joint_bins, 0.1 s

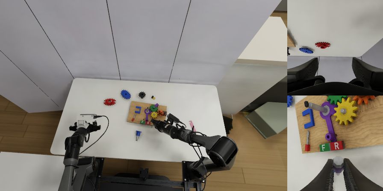R joints 47 87 -30 47 -4 18, 252 -77 109, 47 43 -77, -24 -78 -58, 13. L joints 11 43 -24 -5 33 9, 220 325 186, 68 5 -73, -6 100 1, 69. Camera -95 6 1091, 49 0 -87, 3 -100 1

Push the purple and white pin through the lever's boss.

132 132 128 126 119 118 0 128 128 128 128 128 128 177
